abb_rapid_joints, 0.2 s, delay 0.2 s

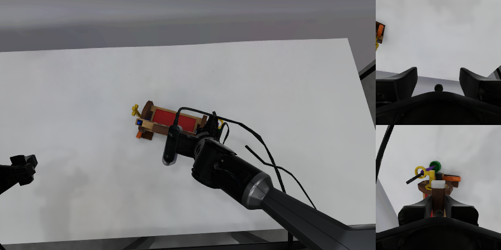R joints 42 114 -77 -22 46 -15, 333 -27 167, 40 -2 -91, -88 26 -40, 21. L joints 12 63 -48 0 49 0, 263 367 283, 49 9 -87, -22 97 -3, 65. Camera 177 18 774, 31 -1 -95, -3 -100 0
T_ROB_R: MoveAbsJ [41.8,113.8,-76.9,-22.3,46.3,-14.7], vmax, fine, tool0;
T_ROB_R: g_MoveTo 20.8;
T_ROB_L: MoveAbsJ [11.8,62.5,-47.7,0.3,48.6,-0.4], vmax, fine, tool0;
T_ROB_L: g_MoveTo 65.0;

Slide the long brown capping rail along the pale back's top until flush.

T_ROB_R: MoveAbsJ [43.9,119.6,-87.0,-20.8,51.5,-13.7], vmax, fine, tool0;
T_ROB_R: g_MoveTo 7.4;
T_ROB_L: g_MoveTo 64.5;
